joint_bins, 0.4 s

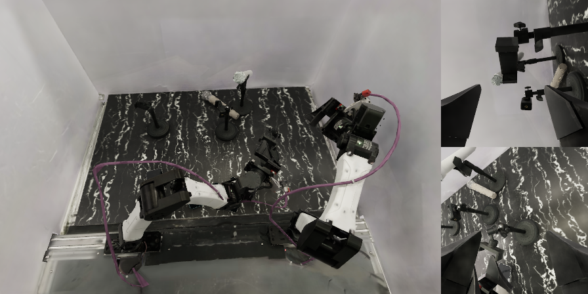R joints -31 60 67 -37 -30 22, 302 -372 304, 89 4 -45, -23 -81 -54, 91. L joints -75 122 70 48 -40 98, 268 -187 189, 81 -58 -4, 6 16 -98, 90. Camera -173 -9 928, 53 -3 -85, -5 -100 0

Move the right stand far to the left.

128 128 128 128 128 128 255 128 127 128 128 128 128 255
